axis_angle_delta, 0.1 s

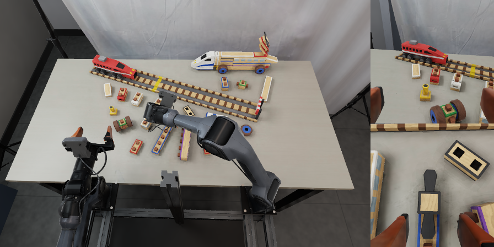R 313 47 79, 45 -16 -88, -35 -94 -2, 52. L 187 302 190, 99 3 -13, 4 -100 4, 100. Camera -192 -49 903, 50 3 -86, 3 -100 -2

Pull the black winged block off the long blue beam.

right position: 0.4 0.4 -0.5; rotation: -0.53 -0.69 -0.50 0.9; gripper: 5.2
